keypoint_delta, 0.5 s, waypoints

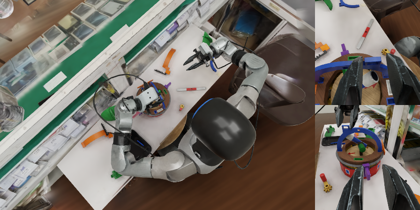R 125 759 359, -85 17 -49, -50 0 87, 20. L 11 763 219, 79 49 37, 42 1 -91, 25. Camera 919, 0 97 24, 100 0 0

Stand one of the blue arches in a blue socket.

R500501500498498504502498496 L483479493498500503502500495
